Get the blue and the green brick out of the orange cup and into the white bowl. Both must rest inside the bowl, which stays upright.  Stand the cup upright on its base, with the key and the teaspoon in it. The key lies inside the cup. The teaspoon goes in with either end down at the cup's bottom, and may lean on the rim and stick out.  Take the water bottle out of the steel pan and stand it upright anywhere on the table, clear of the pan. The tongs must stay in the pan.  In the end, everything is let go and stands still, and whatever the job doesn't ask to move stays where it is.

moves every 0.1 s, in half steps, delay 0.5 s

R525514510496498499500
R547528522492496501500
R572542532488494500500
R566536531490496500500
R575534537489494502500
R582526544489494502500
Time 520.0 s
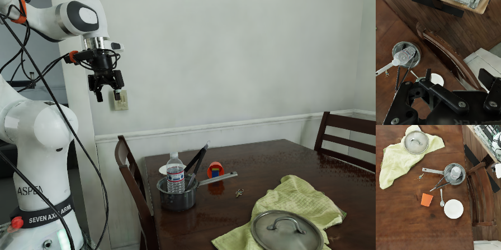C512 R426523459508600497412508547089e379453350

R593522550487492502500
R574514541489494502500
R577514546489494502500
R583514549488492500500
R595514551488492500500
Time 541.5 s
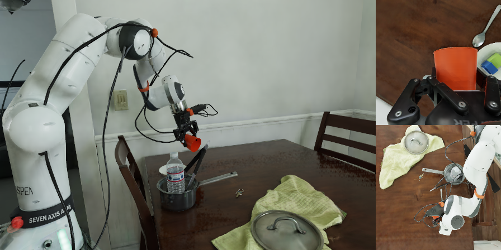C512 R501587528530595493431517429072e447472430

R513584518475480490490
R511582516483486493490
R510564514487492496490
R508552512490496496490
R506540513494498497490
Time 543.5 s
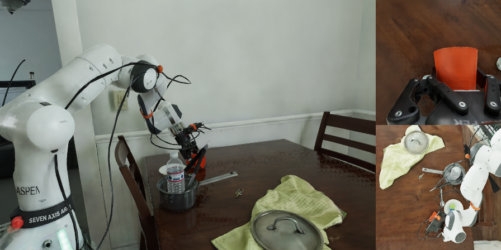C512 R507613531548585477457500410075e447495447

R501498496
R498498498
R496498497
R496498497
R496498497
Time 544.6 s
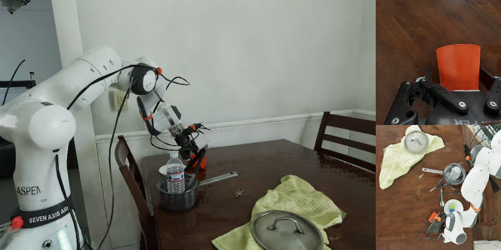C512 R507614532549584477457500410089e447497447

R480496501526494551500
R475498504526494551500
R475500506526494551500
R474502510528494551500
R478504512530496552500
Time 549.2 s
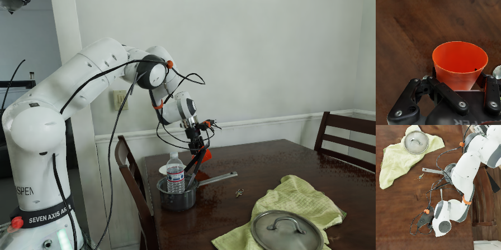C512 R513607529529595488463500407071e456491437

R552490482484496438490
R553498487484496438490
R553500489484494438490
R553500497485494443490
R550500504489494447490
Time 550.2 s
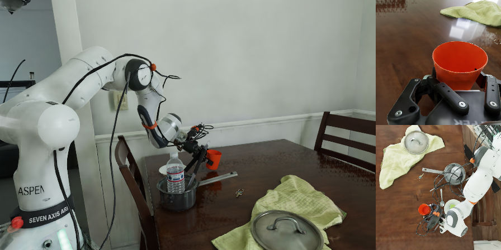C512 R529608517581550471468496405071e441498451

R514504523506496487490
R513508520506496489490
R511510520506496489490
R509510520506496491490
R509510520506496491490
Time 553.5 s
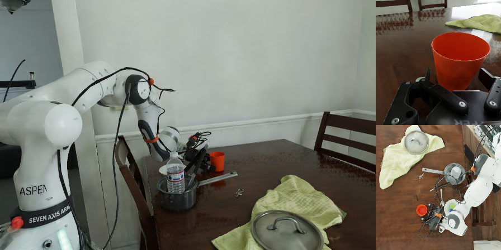C512 R534614519590534473471499404089e438510456

R493498491
R493500491
R493500493
R478484500
R462466508
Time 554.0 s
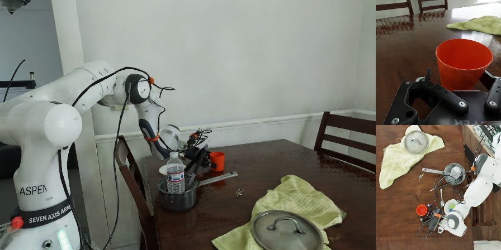C512 R535611520590534473471501404089e438510455

R455430513
R453400512
R461378503504508501500
R469366493508516503500
R481364481513528506494
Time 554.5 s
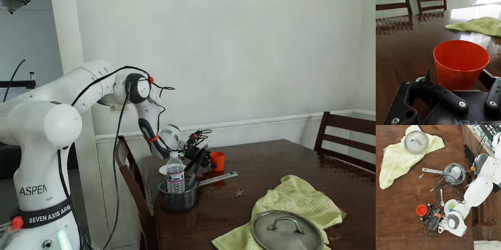C512 R535610519590534472470500405089e438508455

R491366472517536507494
R499378467519542509492
R506390466521544510500
R516406468523544510494
R522416467525546508500
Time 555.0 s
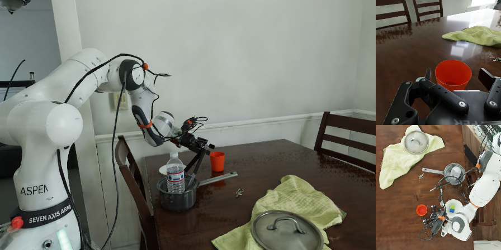C512 R528591521588535468465502406089e435496453

R527434460525546508493
R530446452525548508500
R536466443525546508493
R540482434525546508500
R535496451520536503500
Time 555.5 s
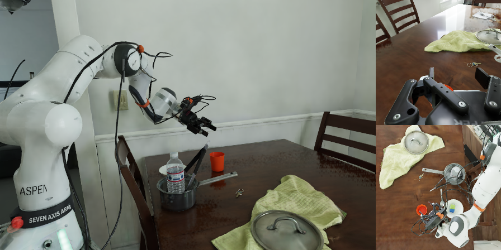C512 R527567513574544449440510420078e434485448

R533504447520534501500
R532508443520536501500
R524508451518532501500
R532504443520536501492
R535502437522538502492
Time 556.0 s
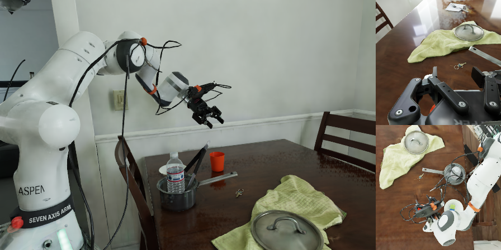C512 R532557500554555437419514442068e439483444

R531500447518534499494
R534506441520538499500
R535514437520542501500
R526514456516534499500
R529530458518536499493
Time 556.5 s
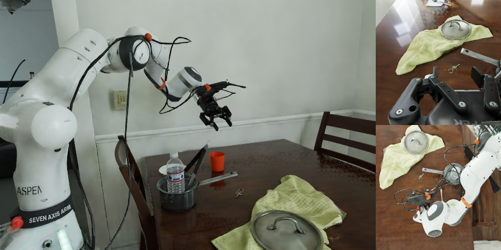C512 R537558488539563433409515462064e445481440

R527546462520540499493
R526568468522546502491
R531586471522548502500
R533574485516536499500
R534584494514536498500
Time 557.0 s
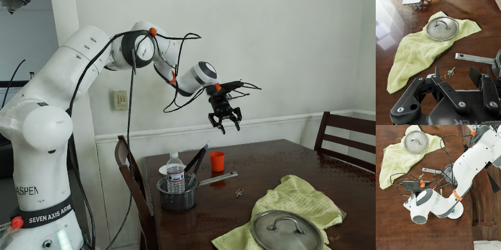C512 R542559475521571433402514484060e451480434

R532592503517538497500
R531584509517532497500
R534592506517534497492
R536598502519536497492
R534592504517534497494
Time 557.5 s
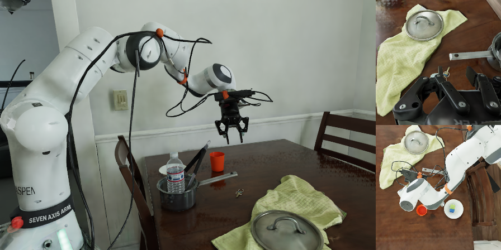C512 R543569466501579439401509510050e457482430

R534598502517534497500
R530604501515532496500
R528606501515530496500
R528586505511524496500
R526578504509518495500
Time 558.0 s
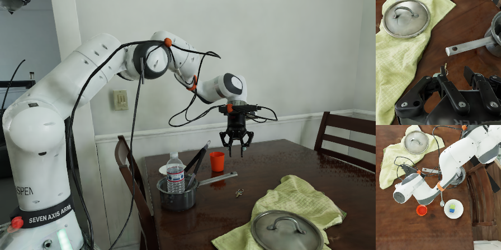C512 R543583463486584447405504531042e463489429

R523568506505512493500
R521562508505508493500
R519558507503506492500
R517552507503506492500
R515546505503506494500
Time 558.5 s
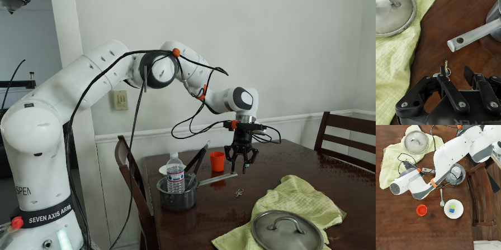C512 R544598460476586456411499546042e469495426

R516542503503506494500
R516540503503506494500
R516542501503506492500
R516542501503506492500
R514536502503506494500
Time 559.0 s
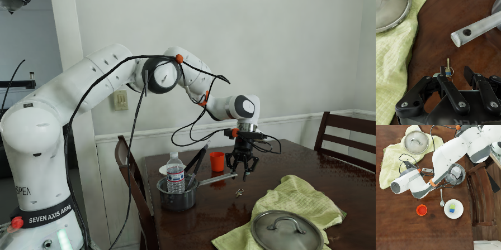C512 R544605460475587457412498548042e470499426

R516530503501506494500
R517526505501506494500
R517522505501506494500
R517522505503506494500
R517522505503504494500
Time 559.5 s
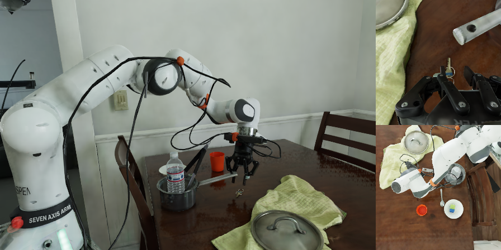C512 R544609459475587458412498548042e471500426

R517520505503504494500
R513514504
R509508506
R507502505
R503498505
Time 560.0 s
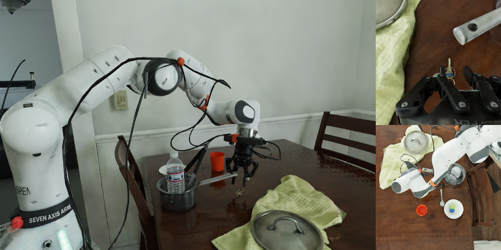C512 R544610459475587458413499549042e471500426

R502496502
hold
hold
R499498496
R499498496
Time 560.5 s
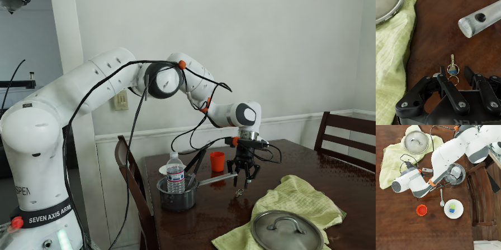C512 R546613460476588460414500551042e472502425

R499498496
R499498496
R499498496
R499498496
R493508493
R490516490
R486520487498502502500
R486522487
R490518490
R495518493
R499518496
R500520498
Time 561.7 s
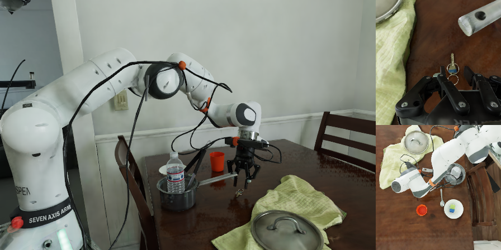C512 R546613460476588460414500551042e472502426

R500522498
R500518500
R502512500
R502508500
R504504501
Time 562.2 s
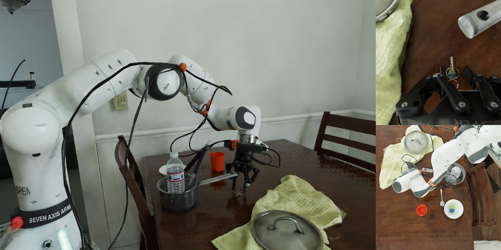C512 R544616458474587459414499551042e472503426

R504504501
R504504501
R502504500
R502504500
R500504498
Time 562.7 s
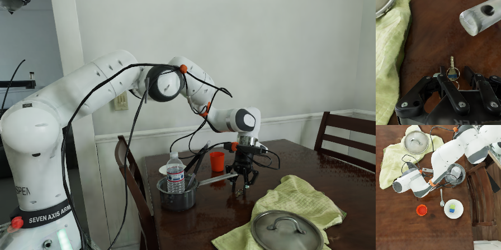C512 R544618458474587459414499551042e472504426

R498504498
R497504495
R497504495
R497504495
R497504495
R497504495
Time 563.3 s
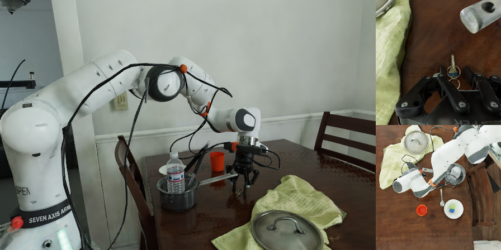C512 R544618459475588460414500552042e472504426

R496504497
R497504495
R497504495500500500460
R496504497500500500460
R496504497500500502461
